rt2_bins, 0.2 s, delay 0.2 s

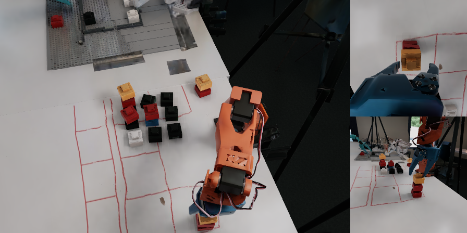R 116 183 94, 3 1 -100, 99 -13 2, 43. Camera 214 303 658, -13 -50 -85, -97 25 0

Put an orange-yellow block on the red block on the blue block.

0 127 129 126 128 128 128 156
